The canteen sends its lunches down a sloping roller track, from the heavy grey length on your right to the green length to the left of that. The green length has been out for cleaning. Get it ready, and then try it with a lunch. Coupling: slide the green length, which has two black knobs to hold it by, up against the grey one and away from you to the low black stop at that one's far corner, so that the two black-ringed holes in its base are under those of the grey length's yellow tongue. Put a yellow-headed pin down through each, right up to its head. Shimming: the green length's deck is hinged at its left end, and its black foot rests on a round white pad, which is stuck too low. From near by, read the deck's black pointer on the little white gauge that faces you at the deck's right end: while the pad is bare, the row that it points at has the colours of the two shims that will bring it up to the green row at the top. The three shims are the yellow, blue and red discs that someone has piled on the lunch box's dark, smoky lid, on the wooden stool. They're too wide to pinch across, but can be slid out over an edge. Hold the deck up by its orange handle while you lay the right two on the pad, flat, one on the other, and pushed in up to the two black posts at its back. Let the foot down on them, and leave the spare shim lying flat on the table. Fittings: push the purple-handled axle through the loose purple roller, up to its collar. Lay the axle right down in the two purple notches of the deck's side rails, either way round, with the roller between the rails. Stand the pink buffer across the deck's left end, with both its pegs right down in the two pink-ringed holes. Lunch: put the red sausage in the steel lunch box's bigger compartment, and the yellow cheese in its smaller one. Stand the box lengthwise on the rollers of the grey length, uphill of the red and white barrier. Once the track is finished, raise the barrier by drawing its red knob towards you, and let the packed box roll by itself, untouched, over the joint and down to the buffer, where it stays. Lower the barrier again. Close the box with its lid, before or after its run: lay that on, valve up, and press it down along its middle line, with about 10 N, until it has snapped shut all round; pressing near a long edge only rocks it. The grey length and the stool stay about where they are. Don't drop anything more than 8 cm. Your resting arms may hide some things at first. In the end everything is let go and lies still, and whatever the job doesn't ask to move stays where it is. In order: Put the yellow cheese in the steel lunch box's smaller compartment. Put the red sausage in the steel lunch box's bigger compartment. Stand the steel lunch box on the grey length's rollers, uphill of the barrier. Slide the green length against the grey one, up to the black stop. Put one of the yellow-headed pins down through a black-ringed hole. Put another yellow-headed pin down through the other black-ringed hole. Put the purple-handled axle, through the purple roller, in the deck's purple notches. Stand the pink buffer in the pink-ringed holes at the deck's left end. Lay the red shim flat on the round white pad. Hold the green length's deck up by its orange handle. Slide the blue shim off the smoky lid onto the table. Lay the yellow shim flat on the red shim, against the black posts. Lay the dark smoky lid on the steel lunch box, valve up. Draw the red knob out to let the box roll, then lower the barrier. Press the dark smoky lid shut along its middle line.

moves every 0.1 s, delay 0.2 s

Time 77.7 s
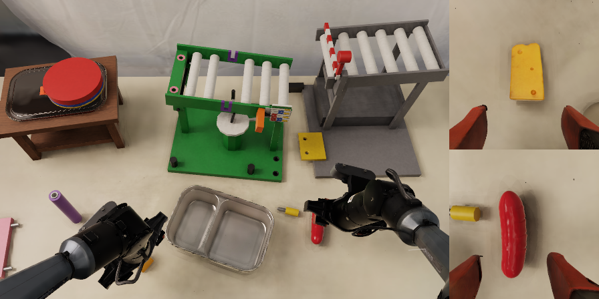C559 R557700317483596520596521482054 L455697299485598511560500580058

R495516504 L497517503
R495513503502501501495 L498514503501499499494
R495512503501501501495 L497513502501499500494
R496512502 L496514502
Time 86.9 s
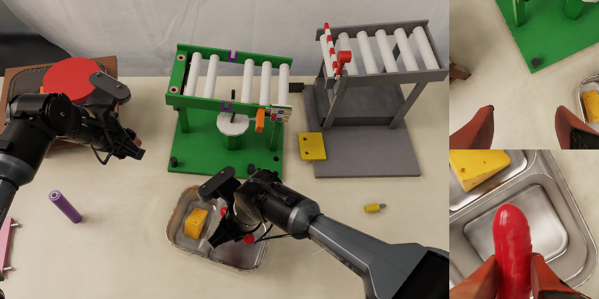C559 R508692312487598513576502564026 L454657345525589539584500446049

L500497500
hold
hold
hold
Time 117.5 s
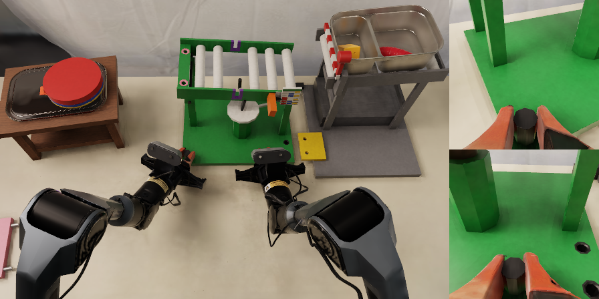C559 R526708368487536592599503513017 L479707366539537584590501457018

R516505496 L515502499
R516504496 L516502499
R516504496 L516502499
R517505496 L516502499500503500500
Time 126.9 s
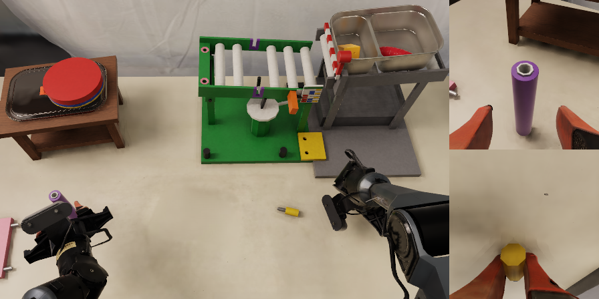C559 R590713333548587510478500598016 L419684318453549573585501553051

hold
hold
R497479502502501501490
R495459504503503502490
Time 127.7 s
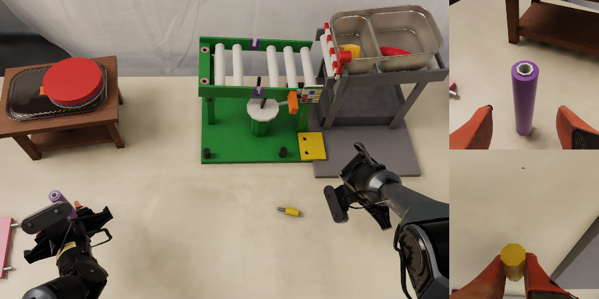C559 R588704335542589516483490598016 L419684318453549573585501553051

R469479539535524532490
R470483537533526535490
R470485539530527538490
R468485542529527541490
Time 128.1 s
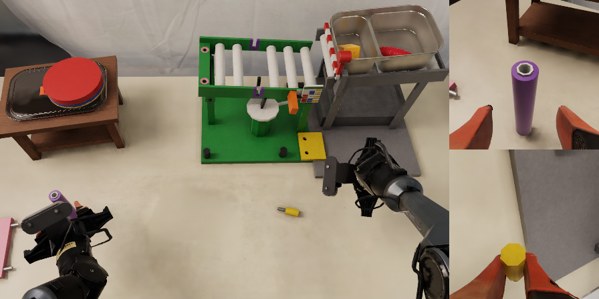C559 R580697345521589541517455588016 L419684318453549573585501553051

R466486544527527543490
R466489544525527545490
R466493544522525546490
R465495545520523546490
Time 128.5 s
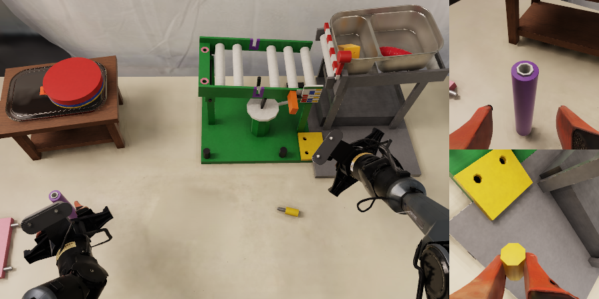C559 R570694358499577564563451560016 L419684318453549573585501553051

R462503545518521547490
R462508546517520547490
R471510535513514533490
R481510524508507518490
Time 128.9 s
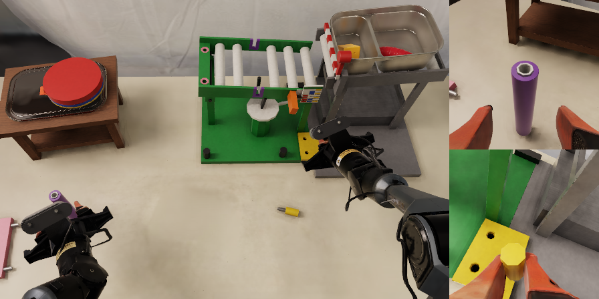C559 R558698372484557580596488527016 L419684318453549573585501553051

R489503514505502506490
R493496509504500503490
R494494506503500502490
R494494505
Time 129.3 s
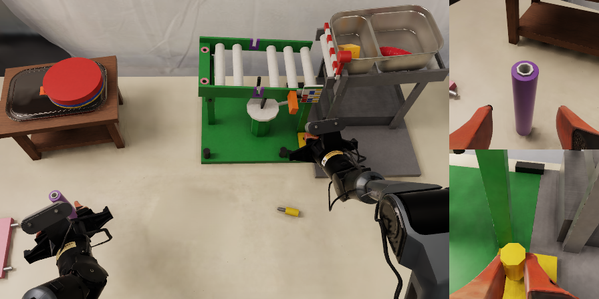C559 R555703376483551584598501520016 L419684318453549573585501553051

R494494505
R494494505
R495494504
R496496503
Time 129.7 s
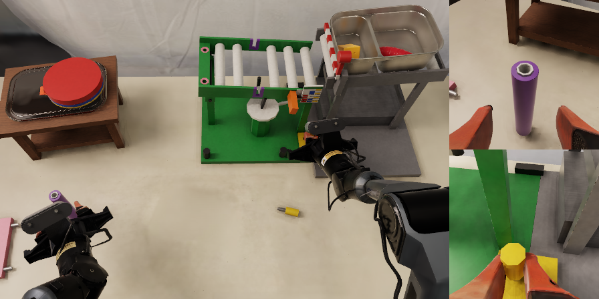C559 R554703377482551584598501520016 L419684318453549573585501553051

R498498501
R499499501
hold
hold
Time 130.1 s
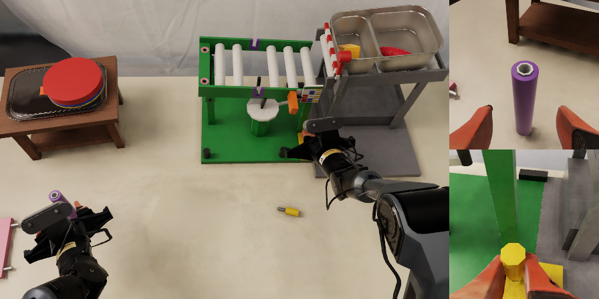C559 R553702378482549585598502520016 L419684318453549573585501553051

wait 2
R500504500
R501507500
R501508500
R500508500
R501508500
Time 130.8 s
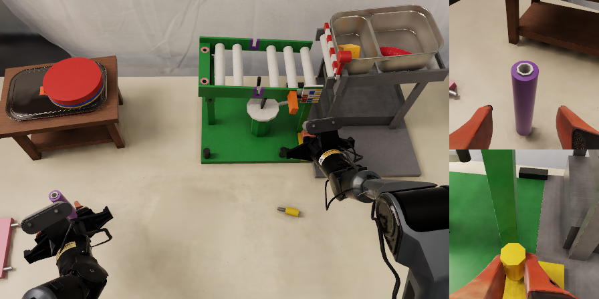C559 R553703378482549585598502520016 L419684318453549573585501553051

R501510500
R501508499
R501506498
R501504498
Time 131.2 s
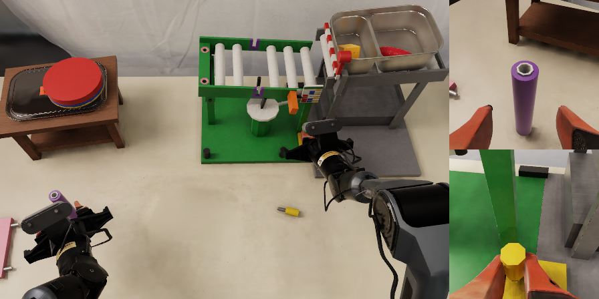C559 R553705378481548586598503520016 L419684318453549573585501553051

R501503498
R501503498
R501503498
R501503498
R501503498
R501503498
R501502499
R501502499
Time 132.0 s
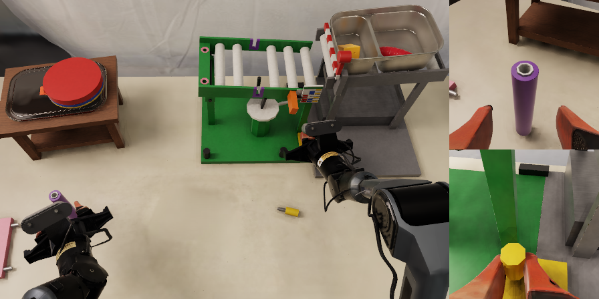C559 R553705378481548586598502520016 L419684318453549573585501553051

R501502499
R501502499
R501502499
R501502499
R500502499
R501502499
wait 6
R500505499
R500509500
R500512500
R500514500
R500510500
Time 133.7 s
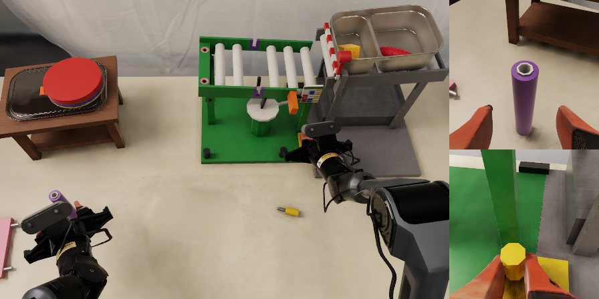C559 R553707378481548586598502520016 L419684318453549573585501553051

R500506500
R500506499
R500506499
R500506500499500500515
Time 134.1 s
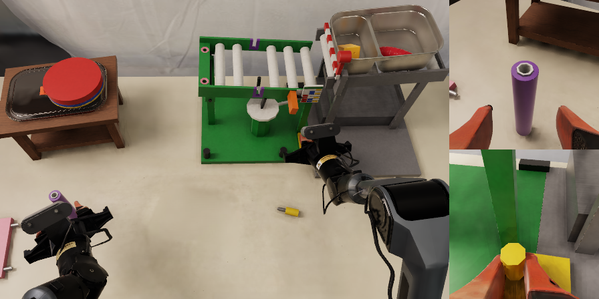C559 R553708378481547586598502520016 L419684318453549573585501553051

R500507499499500500515
R500506499499500500511
R498503499
R498503499
R498503499
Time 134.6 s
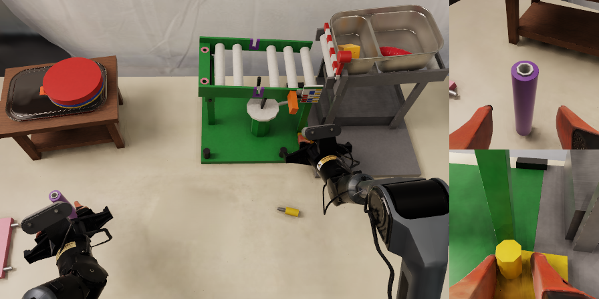C559 R553709379482547586598502519029 L419684318453549573585501553051

R499492491
R501480482
R501475473497501502505
R499469470497503505505
R496469471491514517500
R492472471485524528500
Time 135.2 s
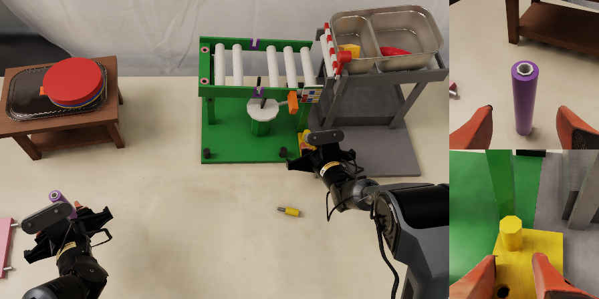C559 R555708371483553583598503518032 L419684318453549573585501553051

R491479470479532536500
R490484468477535538500
R490487467476536538500
R490487468476537537500
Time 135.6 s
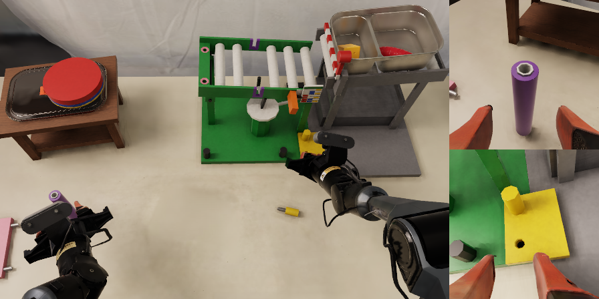C559 R553704359488567573595529489034 L419684318453549573585501553051

R489485471477538536505
R488484473477538535505
R489484474476539534500
R490484475475539532500
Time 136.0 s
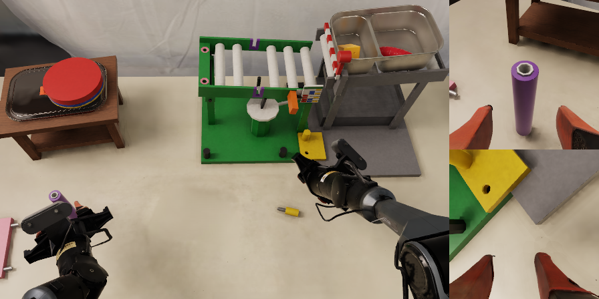C559 R550705345488584552565547439037 L419684318453549573585501553051

R490484476474539530500
R491484477473539529500
R491485478472538528500
R491485478471537527500
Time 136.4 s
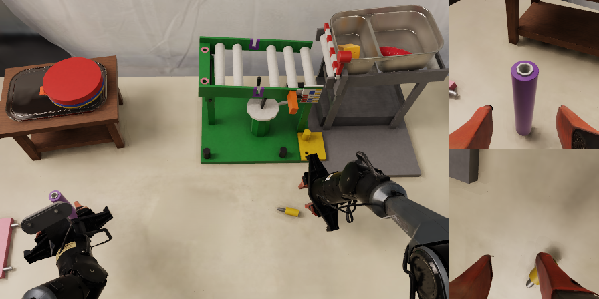C559 R546705333477593528516532407038 L419684318453549573585501553051

R493487488481525518500
R496489498491514509500
R499490506499506503500
R500490508502503501500
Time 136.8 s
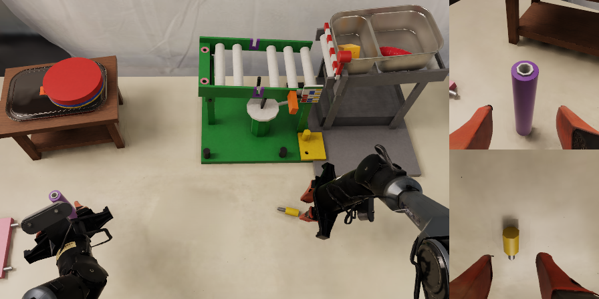C559 R543703325462592509478501403038 L419684318453549573585501553051

R501490508503503501500
R501490508503502501500
R501492507503502501500
R500493505
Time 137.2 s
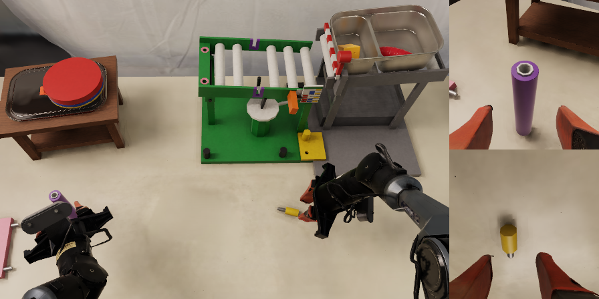C559 R543702325461592509475499403038 L419684318453549573585501553051

R500495502
R500497502
hold
hold
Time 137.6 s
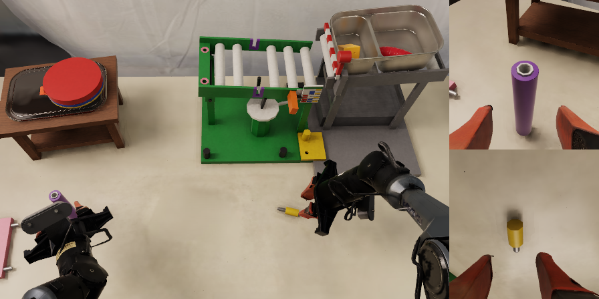C559 R543701327461591511474500403038 L419684318453549573585501553051

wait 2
R495511501500499499496
R491519503
R490522503
R491523503
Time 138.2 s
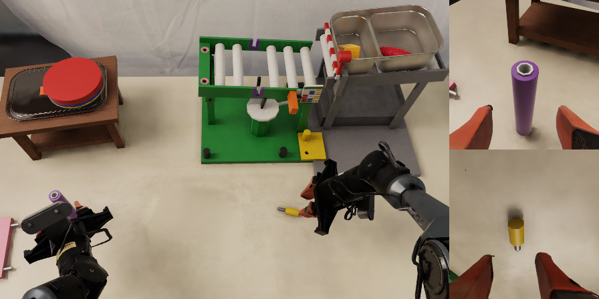C559 R543701327461591511474500404036 L419684318453549573585501553051

R492522501
R493521500
R494519499
R495516498
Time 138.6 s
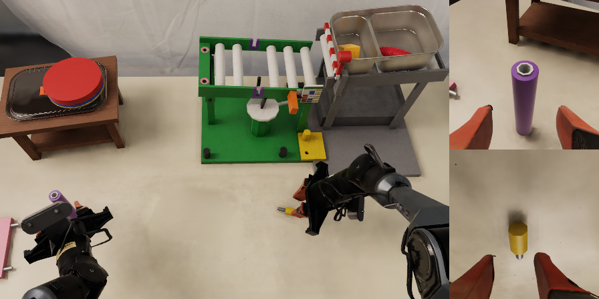C559 R540706329460591511474501404035 L419684318453549573585501553051

R496515497500499499494
R497515497500499499494
R497516497
R496516497
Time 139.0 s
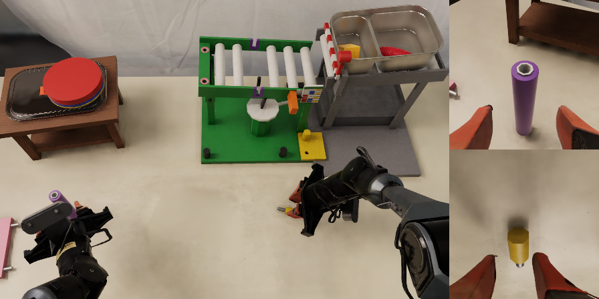C559 R538709329460591512473501404031 L419684318453549573585501553051

R497513497
R498510496499498499489
R500508496499498499489
R500507496499498499495
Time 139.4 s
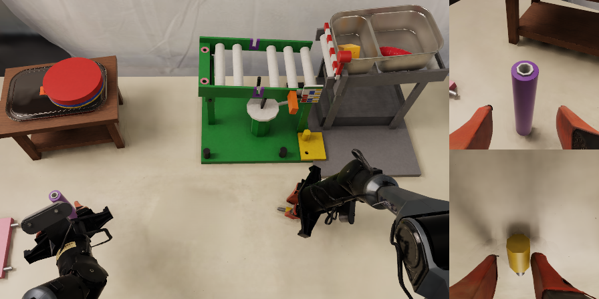C559 R537712329460591513473502404027 L419684318453549573585501553051

R500507496
R500507496
R500506497
R500504497500500499481
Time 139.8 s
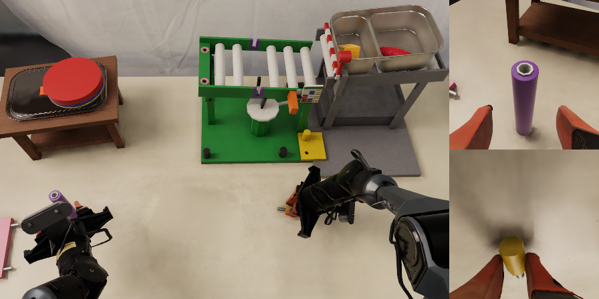C559 R537713329460591512474501403019 L419684318453549573585501553051

R500502499500500499481
R500501499500500499485
R501501499500500499485
R501501499500500499485
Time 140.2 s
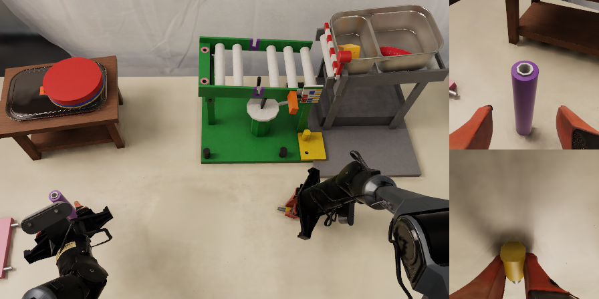C559 R537713329460591511474501403016 L419684318453549573585501553051

hold
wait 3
R502479502502499499490
R503458504504497499490
R504454510518489493490
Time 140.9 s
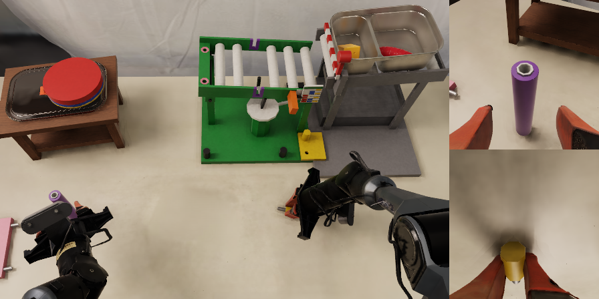C559 R537713329461591512474502403016 L419684318453549573585501553051

R504457515530481488490
R508466523538476482490
R511471532541475478490
R513475535540474473490
